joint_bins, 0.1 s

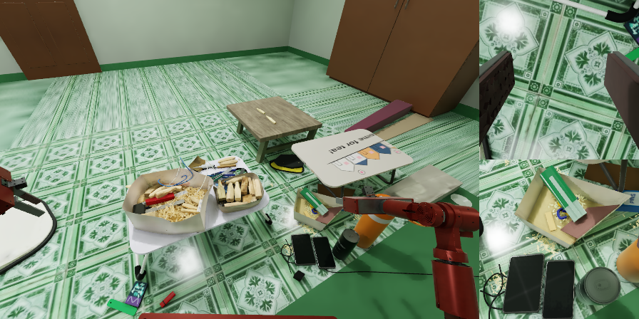R joints 120 -76 -83 -95 16 81 -7, 593 -404 151, 71 1 -71, 2 -100 1, 94. L joints -122 -29 110 -84 -73 87 43, 508 639 203, 23 -19 -96, -74 -68 -4, 52. Torso joints 200. Base. Camera 106 -1 737, 77 1 -64, 1 -100 1

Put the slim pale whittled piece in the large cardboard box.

128 128 128 128 128 128 128 255 128 128 128 128 128 128 128 136 128 132 128 126
